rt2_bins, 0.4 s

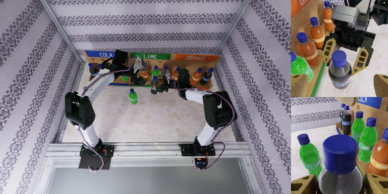R 387 -56 171, 27 95 -18, 96 -28 -5, 54. L 382 0 246, 9 -89 -44, -99 -11 3, 76. Camera -104 1 848, 49 1 -87, 0 -100 -1

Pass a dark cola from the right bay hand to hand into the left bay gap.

0 128 128 127 128 129 129 220 128 128 128 128 128 128 52
